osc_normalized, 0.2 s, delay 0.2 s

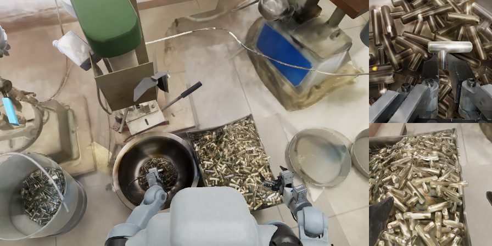R 303 -335 380, 79 21 -58, 25 -97 -1, 101. L 388 191 39, 58 4 -81, 26 -96 13, 11. Camera 0 46 1542, 42 -1 -91, -3 -100 0

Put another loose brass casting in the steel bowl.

[0.000, 0.000, 0.000, 0.000, 0.000, 0.000, -1.00, 0.001, 0.003, 0.001, -0.009, -0.002, 0.000, 0.44]
